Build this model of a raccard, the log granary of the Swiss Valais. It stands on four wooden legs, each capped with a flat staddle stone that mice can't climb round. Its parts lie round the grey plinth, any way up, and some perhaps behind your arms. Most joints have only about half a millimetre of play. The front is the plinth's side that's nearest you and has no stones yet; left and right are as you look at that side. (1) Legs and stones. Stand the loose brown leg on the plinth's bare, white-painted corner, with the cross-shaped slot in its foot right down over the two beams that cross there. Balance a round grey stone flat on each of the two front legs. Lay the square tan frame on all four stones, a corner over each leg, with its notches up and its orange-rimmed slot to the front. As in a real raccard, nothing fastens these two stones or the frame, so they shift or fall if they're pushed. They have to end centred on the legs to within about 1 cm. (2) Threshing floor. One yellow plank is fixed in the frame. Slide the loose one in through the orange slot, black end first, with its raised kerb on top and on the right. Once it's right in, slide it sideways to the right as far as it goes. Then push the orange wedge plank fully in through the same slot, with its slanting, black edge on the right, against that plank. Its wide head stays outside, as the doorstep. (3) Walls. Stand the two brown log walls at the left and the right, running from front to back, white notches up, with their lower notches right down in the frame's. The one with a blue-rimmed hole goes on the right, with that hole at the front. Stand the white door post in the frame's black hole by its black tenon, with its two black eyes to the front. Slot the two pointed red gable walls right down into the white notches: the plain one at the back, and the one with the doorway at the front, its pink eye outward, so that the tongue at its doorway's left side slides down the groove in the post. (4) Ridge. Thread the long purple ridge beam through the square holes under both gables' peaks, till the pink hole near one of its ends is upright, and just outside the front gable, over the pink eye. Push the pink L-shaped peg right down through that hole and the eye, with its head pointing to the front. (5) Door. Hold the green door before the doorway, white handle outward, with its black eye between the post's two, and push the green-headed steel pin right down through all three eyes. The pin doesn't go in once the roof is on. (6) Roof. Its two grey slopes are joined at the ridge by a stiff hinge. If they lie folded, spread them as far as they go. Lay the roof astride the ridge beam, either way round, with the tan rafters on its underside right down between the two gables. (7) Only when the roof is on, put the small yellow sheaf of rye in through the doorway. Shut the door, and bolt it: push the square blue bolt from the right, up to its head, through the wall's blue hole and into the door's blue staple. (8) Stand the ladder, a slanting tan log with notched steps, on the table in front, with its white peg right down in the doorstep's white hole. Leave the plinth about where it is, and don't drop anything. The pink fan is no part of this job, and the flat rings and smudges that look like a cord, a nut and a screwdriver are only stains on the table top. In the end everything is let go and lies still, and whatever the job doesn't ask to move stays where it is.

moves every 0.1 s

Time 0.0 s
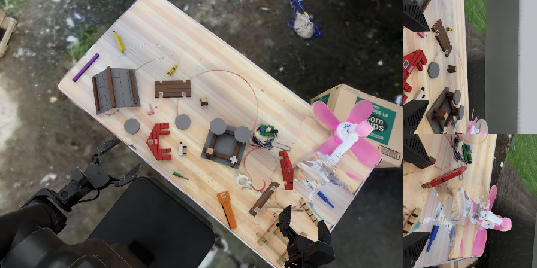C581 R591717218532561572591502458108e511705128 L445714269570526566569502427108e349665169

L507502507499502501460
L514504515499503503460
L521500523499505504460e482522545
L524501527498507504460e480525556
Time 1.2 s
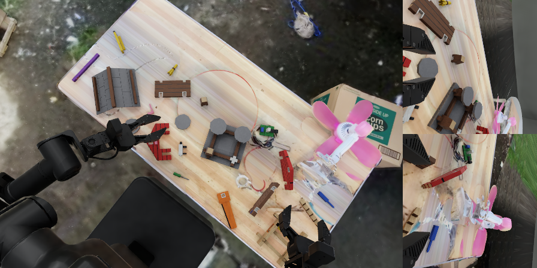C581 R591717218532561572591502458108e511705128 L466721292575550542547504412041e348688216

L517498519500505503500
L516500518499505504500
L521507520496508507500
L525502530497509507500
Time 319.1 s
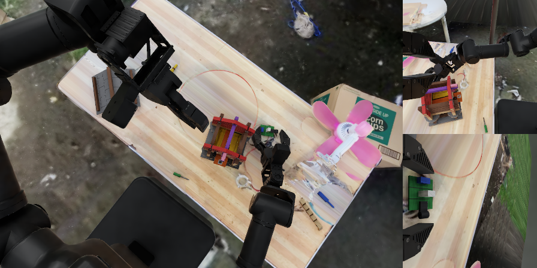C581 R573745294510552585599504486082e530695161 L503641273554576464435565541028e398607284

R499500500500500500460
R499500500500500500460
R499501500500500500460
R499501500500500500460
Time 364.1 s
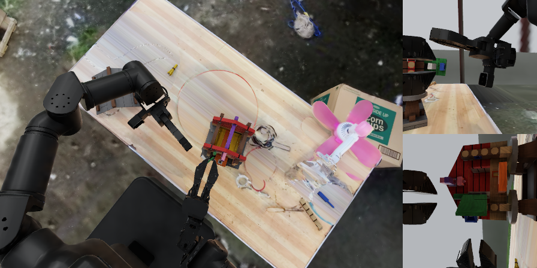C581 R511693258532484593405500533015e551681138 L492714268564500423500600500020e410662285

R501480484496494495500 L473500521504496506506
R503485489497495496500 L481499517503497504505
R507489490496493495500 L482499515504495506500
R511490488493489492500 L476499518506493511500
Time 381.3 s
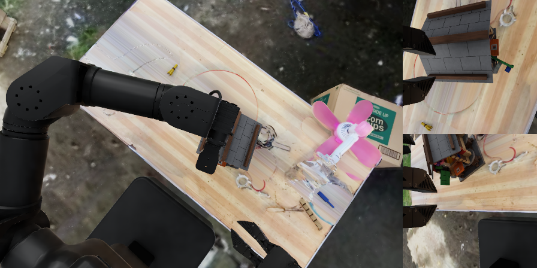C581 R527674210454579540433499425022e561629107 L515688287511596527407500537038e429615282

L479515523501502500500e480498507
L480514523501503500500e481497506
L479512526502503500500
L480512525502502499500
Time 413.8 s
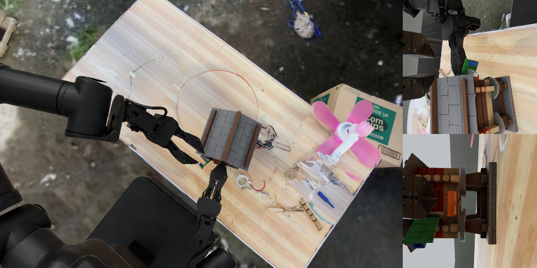C581 R522715256534510594406500534000e547683125 L501685259564564458552504585029e380617284

R490502477500500500527 L494514502482490500500
R500504476499503504522 L494514502482490500500
R511504475498506507508 L493515502482490501500
R523504481497509509500 L493513501483491501500
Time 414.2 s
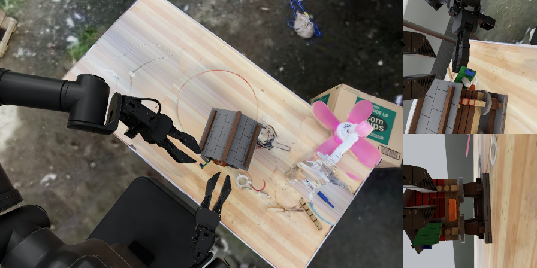C581 R522716246537512592408496538026e547681119 L499690259570552452540526588029e375624284

R531502488498511511500 L493513501484492501500
R524500493499509507500 L495509501489494501500
R524501492499509507500 L495509502489494501500
R530501489499511510500 L496509502486492500500
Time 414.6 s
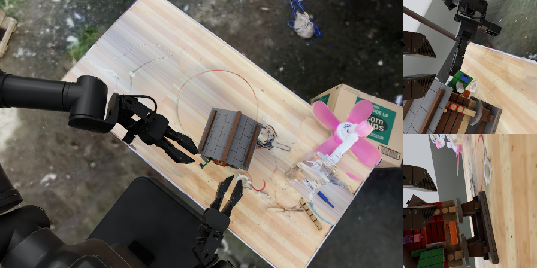C581 R535717242550521584417484553026e549678117 L497693259576542450530545584029e372629283

R525499491499509507500 L495511502489493501500
R524499491499509507500 L495511501489494501500
R529500488499512509500 L495509501486493500500
R524499491500509506500 L494511501489494501500
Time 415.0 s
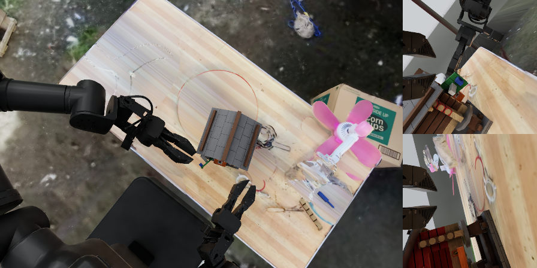C581 R547717238559529576428476565026e550676116 L495696259580534450523559577029e369633282

R523499491500509507500 L495511501489493501500
R530501486499512509500 L495510501486492500500
R524498490500509506500 L494511501489494501500
R524498490500509506500 L495511501489494501500
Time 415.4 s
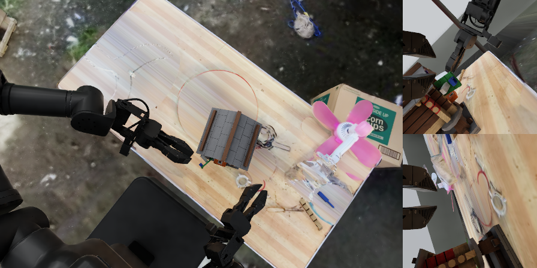C581 R557718234566536566441469575026e551673115 L494699259584526453517571568029e367637281

R529500487499512509500 L495509502486492500500
R523498491500509507500 L494511501489494501500
R523496492501509507500 L494511501488494501500
R530498488500512510500 L494511501485492501500
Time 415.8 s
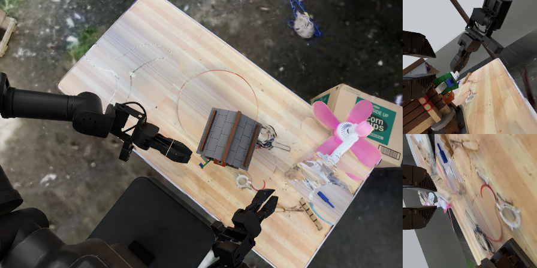C581 R568718229570546555458463583026e553671114 L493701259589517457511583555029e366639280

R522496492500509506500 L494512501490494502500
R521495494500509506500e500499499 L494512501489494501500
R526500491500512511500e501498500 L494512502485491500500
R530498491500514512500 L490518500483490502500
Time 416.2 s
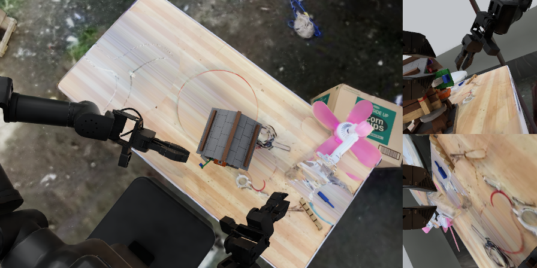C581 R576718226571554545474460588026e554670114 L491705260592511463506591542029e365642280

R530499492500514512500 L490517500482491501500
R528497497501514511500 L491518500482491501500
R525498498500514512500 L491520500482491502500
R522499501500513513500 L492520498483491501500
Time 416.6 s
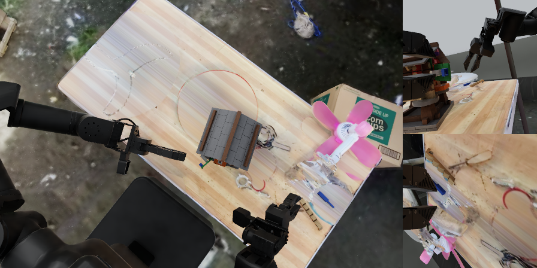C581 R588720223565570528504460591026e556670119 L488711261597502476502599514029e366646279

R522498503500512513500 L493522499483491501500
R519500506499512513500 L503516496488495501500
R518500507499512513500 L514508495495498501500
R516500509499512514500 L511501497
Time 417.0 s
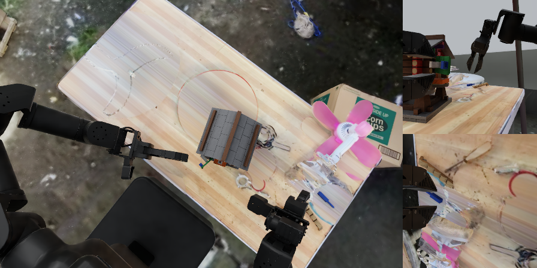C581 R595722224553583515528466590026e557672128 L491715260598499483501600501029e370649281

R516500509499512514500 L503501498
R517501510499512514500 L499502499
R518502509498512514500 L499502499
R520501507498513514500e509489531
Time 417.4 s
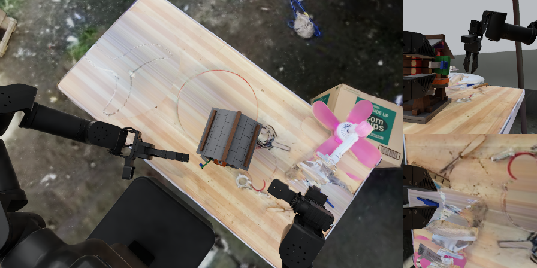C581 R601724227535593504550477584026e558672140 L491715260598499483501600500029e370650281

R521501506498513514500e510484530
R527500503497513512500
R529502502497513512500
R527504499498511511500
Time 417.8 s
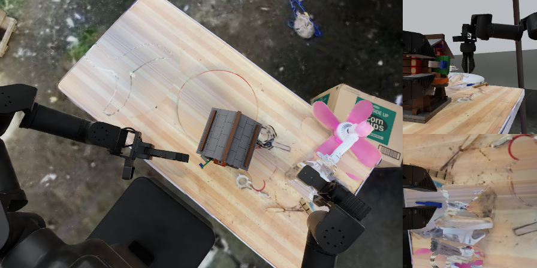C581 R611725228517598495567492574026e560667152 L491716259598499483501600500029e370650281

R523504498499509508500e505482522
R519504498499507506500e505482518
R516502497498505504500
R509501499499503502500
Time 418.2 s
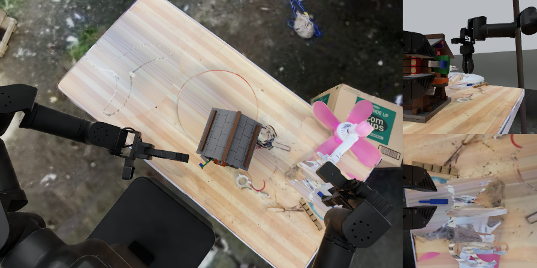C581 R618727227508599493574499567026e561661160 L491716259598499483501600500029e370650281

R503504500
R501507499500501501500
R501509498e502495501
R501509498e502494500
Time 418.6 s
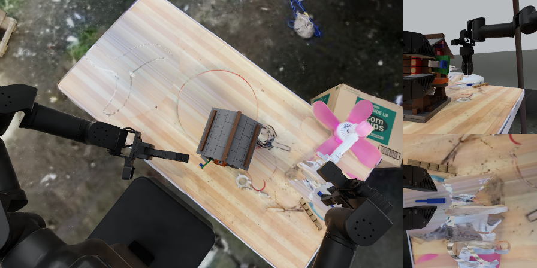C581 R618730228506600494575500566026e561661161 L491716259598499483501600500029e370650281

R503506497
R502507497
R501505499
R500504499
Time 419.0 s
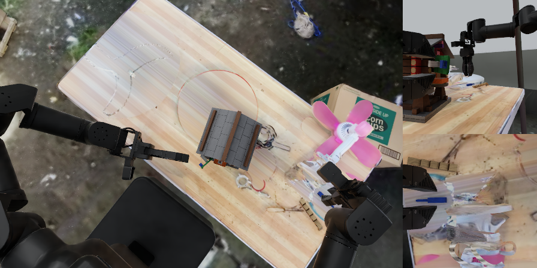C581 R619731227507600493575499566026e561660161 L491716259598499483501600500029e370650281

R499502499
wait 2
R499502498
R499502498
R500501499
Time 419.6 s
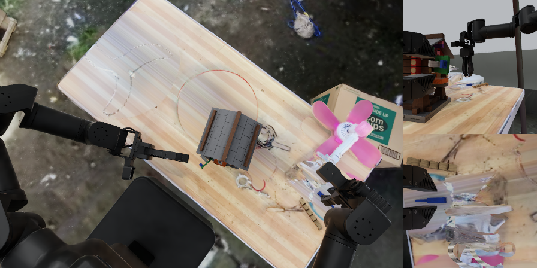C581 R619732227507600493575499566026e561660161 L491716259598499483501600500029e370650281

hold
hold
hold
R502510500500499501500
R504519500500498501500
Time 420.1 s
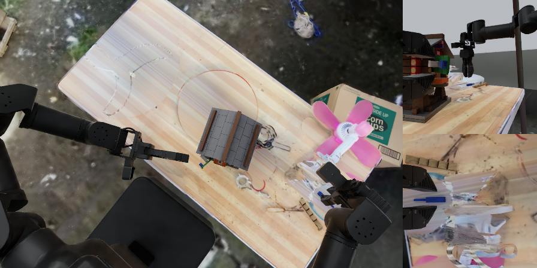C581 R619733227507600493575500567026e561660162 L491716259598499483501600500029e370650281

R502514499
R500512499
R501514499
R500515497499499500500
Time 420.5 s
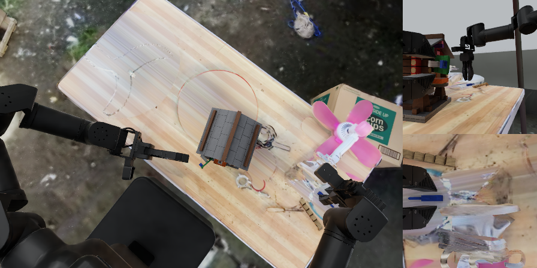C581 R620739227506600493574500567026e560661164 L491716259598499483501600500029e370650281

R500512498
R500510498
R500509498
R499509498
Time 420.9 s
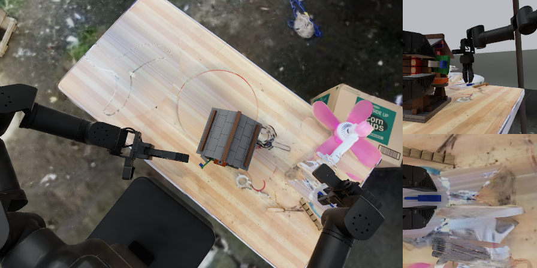C581 R621743226507600493573500568026e559662165 L491716259598499483501600500029e370650281

R499509499
R500509499e500498502
R499506499
R502500497
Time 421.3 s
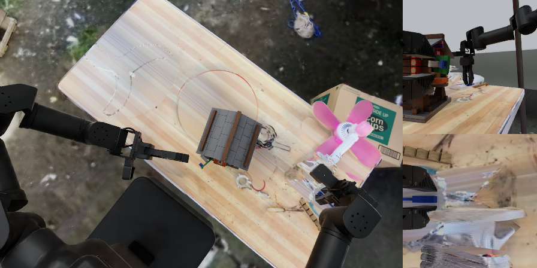C581 R620745226506600493573500568026e559662166 L491716259598499483501600500029e370650281

R502499499
R501500499500500500474
R501500500500500500474
R500500500500500500483
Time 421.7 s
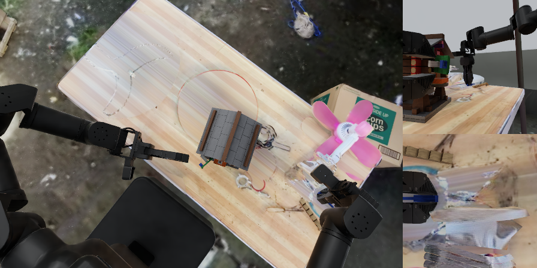C581 R620745226506600493573501568012e559662166 L491716259598499483501600500029e370650281

R500500500500500500488
R500500500500500500488
R500500499500500500488
R500500500
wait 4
R500490500
R500480500
R494476498504499493490
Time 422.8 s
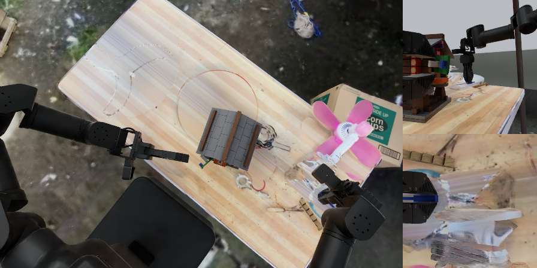C581 R620742226506600492573501568012e560661164 L491716259598499483501600500029e370650281

R487477496508498487490
R474488491509497485490
R469495490509497484490
R467498490510496485490
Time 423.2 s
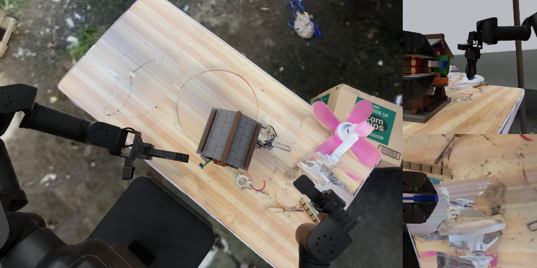C581 R611734224530595508568473568013e562665139 L491716259598499483501600500029e370650281

R468498490510496486490
R469498489511497486490
R467499490512497487490
R467500489512496489490
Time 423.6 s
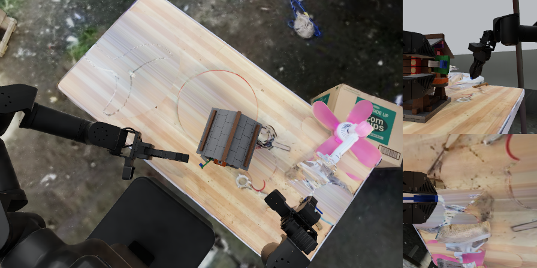C581 R601732222547585524559450563013e559667125 L491716259598499483501600500029e370650281

R467499489513496490490
R468498489514496491490
R467499490515495492490
R468498491515495495490
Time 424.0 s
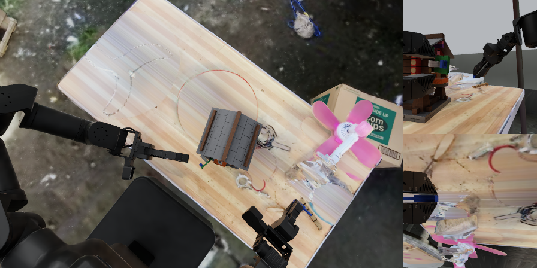C581 R588729220557567548544426550013e553667110 L491716259598499483501600500029e370650281

R468497491515495497490
R471493494516494499490
R472495495516494501490
R477492496516494503490
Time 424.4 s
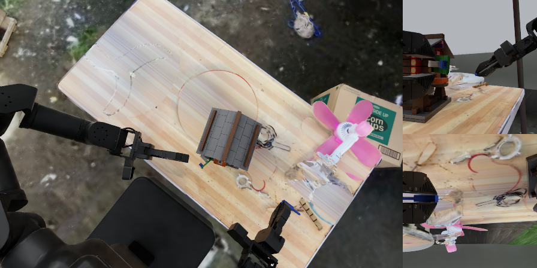C581 R576725219552550569540414533013e548663099 L491716259598499483501600500029e370650281

R478493497515494505490
R482489500515495506490
R484491500515495508490
R487490501514496509490
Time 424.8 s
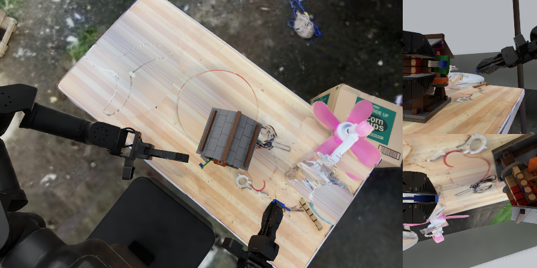C581 R568720221541537583547413515013e545656092 L491716259598499483501600500029e370650281

R489491502513497511490
R490489504513497512490
R492489504512497512490
R493489505512498513490
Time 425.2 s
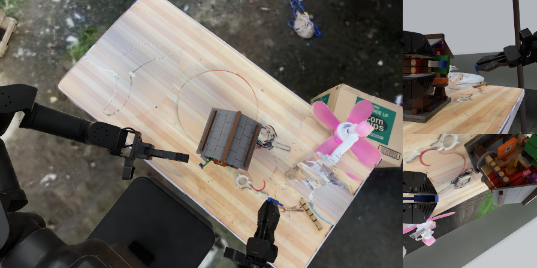C581 R562715223531527591562422502013e541657088 L491716259598499483501600500029e370650281

R495489506511499515490
R495489507510499515490
R496487508511498515490
R496489507510499516490
